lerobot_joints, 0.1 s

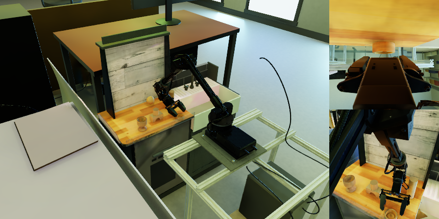R joints 6 55 -9 -6 102 -6, 267 5 35, -84 -20 -50, 23 -97 1, 54. Camera -579 638 766, 69 -45 -56, -54 -84 0
{"j1.pos": 5.7, "j2.pos": 55.3, "j3.pos": -8.8, "j4.pos": -5.8, "j5.pos": 101.7, "j6.pos": -5.6, "grip.pos": 97}

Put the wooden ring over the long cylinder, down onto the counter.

{"j1.pos": 5.8, "j2.pos": 57.1, "j3.pos": -9.6, "j4.pos": -5.8, "j5.pos": 101.3, "j6.pos": -5.1, "grip.pos": 97}
